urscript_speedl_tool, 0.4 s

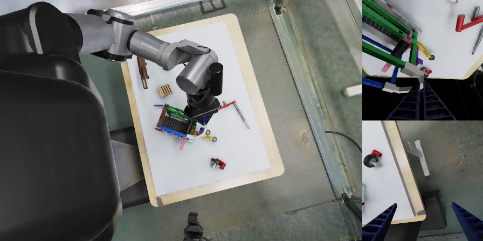R 47 843 -238, 20 96 20, -4 21 -98, 103. L 85 831 132, 13 94 -32, 94 0 35, 9. Camera 995, 0 99 17, 100 0 0

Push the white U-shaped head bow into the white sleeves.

speedl(in_tool([0.000, 0.000, 0.000, 0.00, 0.00, 0.00]), a=5) # right
rq_move(0) # right
speedl(in_tool([0.001, -0.001, 0.000, 0.00, -0.01, 0.00]), a=5) # left
rq_move(136) # left
